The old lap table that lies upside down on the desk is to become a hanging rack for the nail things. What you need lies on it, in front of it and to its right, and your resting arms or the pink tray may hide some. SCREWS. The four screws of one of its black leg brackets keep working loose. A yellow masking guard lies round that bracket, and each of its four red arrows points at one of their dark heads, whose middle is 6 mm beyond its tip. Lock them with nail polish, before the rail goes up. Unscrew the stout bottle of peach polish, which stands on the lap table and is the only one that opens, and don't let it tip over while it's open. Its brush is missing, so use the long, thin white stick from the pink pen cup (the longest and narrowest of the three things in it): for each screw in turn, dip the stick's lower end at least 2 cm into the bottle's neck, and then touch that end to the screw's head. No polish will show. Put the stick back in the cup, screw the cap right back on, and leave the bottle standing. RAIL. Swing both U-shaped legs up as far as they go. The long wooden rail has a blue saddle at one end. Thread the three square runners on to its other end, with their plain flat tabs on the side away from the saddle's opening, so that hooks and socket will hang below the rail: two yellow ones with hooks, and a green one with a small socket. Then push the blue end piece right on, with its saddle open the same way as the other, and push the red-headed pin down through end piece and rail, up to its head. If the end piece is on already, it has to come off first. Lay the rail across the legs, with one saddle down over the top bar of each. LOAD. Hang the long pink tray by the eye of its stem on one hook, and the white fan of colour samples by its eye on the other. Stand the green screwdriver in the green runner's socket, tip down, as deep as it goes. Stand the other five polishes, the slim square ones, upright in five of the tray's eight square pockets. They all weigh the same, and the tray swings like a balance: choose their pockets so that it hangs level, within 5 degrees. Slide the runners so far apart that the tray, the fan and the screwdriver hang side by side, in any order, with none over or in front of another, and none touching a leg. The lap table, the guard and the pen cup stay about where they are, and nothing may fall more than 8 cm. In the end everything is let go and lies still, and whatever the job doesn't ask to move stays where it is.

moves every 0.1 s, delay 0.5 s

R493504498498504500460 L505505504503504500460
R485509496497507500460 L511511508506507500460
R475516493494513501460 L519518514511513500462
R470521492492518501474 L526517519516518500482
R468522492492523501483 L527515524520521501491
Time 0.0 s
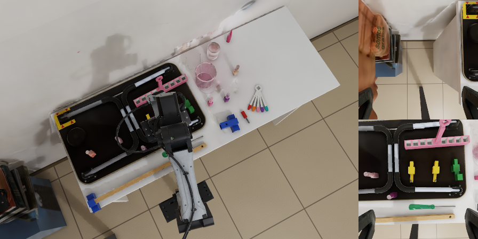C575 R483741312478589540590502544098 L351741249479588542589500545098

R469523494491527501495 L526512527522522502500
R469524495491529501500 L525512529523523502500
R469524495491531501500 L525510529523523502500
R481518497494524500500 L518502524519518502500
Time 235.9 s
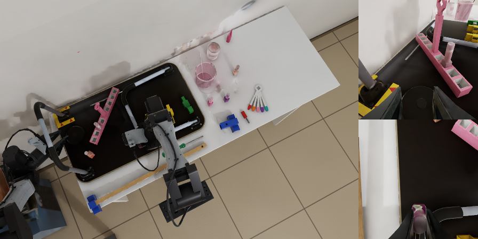C575 R456788299446582480463498593014 L384790311560525576579499438036

R460493520503528500490
R459492522503529500490
R457491524504529500490
R469491524504523501490
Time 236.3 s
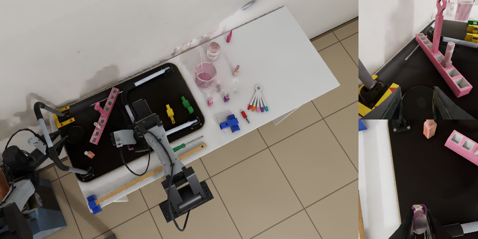C575 R444786298444582485475501597014 L384790311560525576579499438036

R467491526505523501490
R466491526505523501490
R460490525505523501490
R459489523505522502490
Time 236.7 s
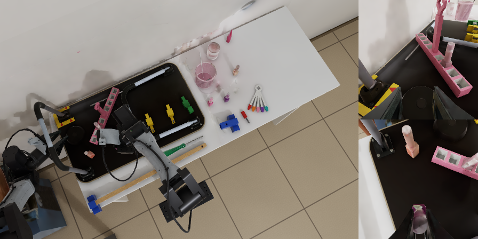C575 R431785299444583497498503600014 L384790311560525576579499438036

R463489525505519502490
R466489524506516502490
R471490523506512502490
R475490520506510502490
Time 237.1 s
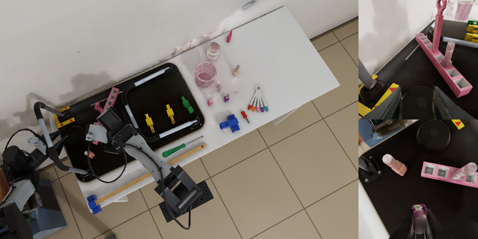C575 R422784301445584505513503599013 L384790311560525576579499438036

R484498517506507502490
R490505515506506502490
R494510513506504502490
R495509512505503502490
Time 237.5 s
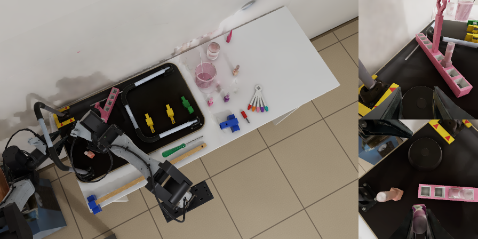C575 R412783304447584512526503597014 L384790311560525576579499438036

R495509511505503502490
R494507512505503502490
R495508511505503502490
R495509511505502502490
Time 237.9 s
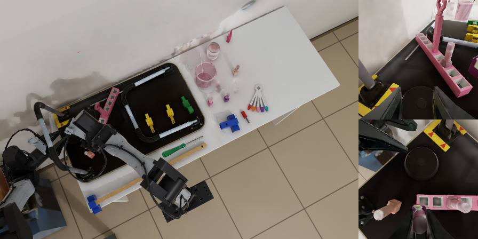C575 R409785306447584514529502596014 L384790311560525576579499438036

R496510511505502502490
R495508511505502502490
R495505511505502502490
R495501511505502502490
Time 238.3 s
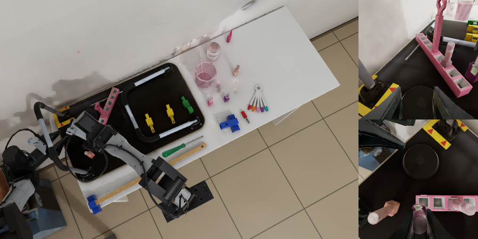C575 R409787306447584515530502595014 L384790311560525576579499438036

R496500510505502502490
R496500510505502501490
R497501510505502501490
R497500509504502501490
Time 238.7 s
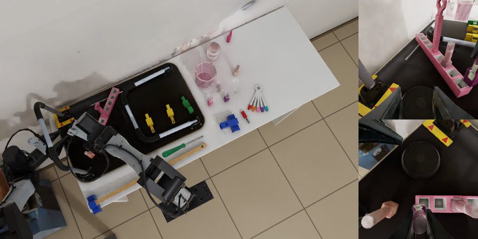C575 R409790306447584514530502595014 L384790311560525576579499438036

R498500506503502500490
R499500504
hold
hold
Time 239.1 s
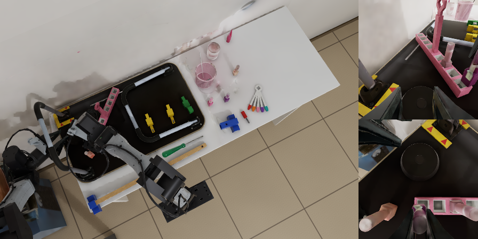C575 R408790308446583517530500595014 L384790311560525576579499438036

hold
hold
hold
R501501499500499501490
